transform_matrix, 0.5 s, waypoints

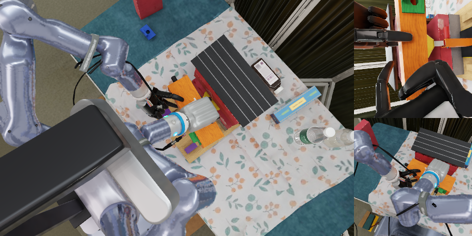R 395 10 252, 6 41 -91, 99 -14 0, 76, tips -36 49 130, -36 140 138, -33 84 80, -50 84 71, -68 90 65. L 365 65 243, 89 -39 -26, -24 9 -97, 69, tips 47 47 130, 50 133 139, 39 83 80, 54 85 69, 70 91 59. Camera 247 -77 1108, 10 12 -99, 78 -62 0
right matrix: 0.131 0.989 0.062 0.395 0.900 -0.145 0.412 0.010 0.417 0.002 -0.909 0.252; gripper: 0.076; thumb: -0.036 0.049 0.130; index: -0.036 0.140 0.138; middle: -0.033 0.084 0.080; ring: -0.050 0.084 0.071; little: -0.068 0.090 0.065
left matrix: -0.397 -0.240 0.886 0.365 -0.918 0.089 -0.387 0.065 0.014 -0.967 -0.256 0.243; gripper: 0.069; thumb: 0.047 0.047 0.130; index: 0.050 0.133 0.139; middle: 0.039 0.083 0.080; ring: 0.054 0.085 0.069; little: 0.070 0.091 0.059

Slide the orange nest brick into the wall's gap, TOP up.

right matrix: 0.132 0.989 0.062 0.395 0.899 -0.146 0.412 0.010 0.417 0.002 -0.909 0.252; gripper: 0.030
left matrix: -0.398 -0.240 0.885 0.380 -0.917 0.090 -0.388 0.058 0.014 -0.967 -0.256 0.238; gripper: 0.076; index: 0.050 0.132 0.139
